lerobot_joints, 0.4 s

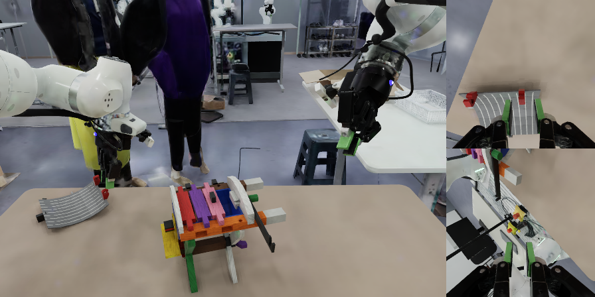R joints -1 21 4 -75 30 60 -23, 490 -246 288, -60 43 -67, 31 -65 -69, 21. L joints -2 37 -12 -74 18 104 38, 700 329 82, -7 18 -98, -81 -58 -5, 32. Camera -90 -28 567, 90 3 -44, 3 -100 -2
{"right_j1.pos": -1.3, "right_j2.pos": 20.9, "right_j3.pos": 4.5, "right_j4.pos": -74.8, "right_j5.pos": 30.0, "right_j6.pos": 59.9, "right_j7.pos": -22.8, "right_grip.pos": 24, "left_j1.pos": -1.6, "left_j2.pos": 37.3, "left_j3.pos": -12.1, "left_j4.pos": -73.7, "left_j5.pos": 18.4, "left_j6.pos": 103.9, "left_j7.pos": 38.5, "left_grip.pos": 37}

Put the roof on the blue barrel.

{"right_j1.pos": -1.3, "right_j2.pos": 20.9, "right_j3.pos": 4.5, "right_j4.pos": -74.8, "right_j5.pos": 30.0, "right_j6.pos": 59.9, "right_j7.pos": -22.8, "right_grip.pos": 23, "left_j1.pos": -1.3, "left_j2.pos": 37.4, "left_j3.pos": -12.0, "left_j4.pos": -74.7, "left_j5.pos": 18.6, "left_j6.pos": 105.0, "left_j7.pos": 38.4, "left_grip.pos": 36}
